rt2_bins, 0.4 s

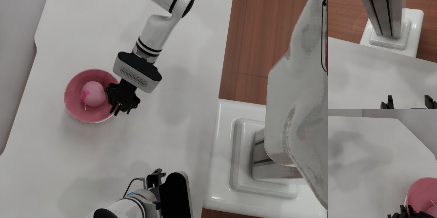R 398 10 84, 37 57 -73, 92 -34 21, 5. L 244 187 100, -23 -21 -95, -27 95 -15, 62. Camera 244 168 792, 4 -25 -97, -99 -16 0

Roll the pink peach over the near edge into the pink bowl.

0 163 137 129 129 128 107 255 128 128 128 128 128 128 0
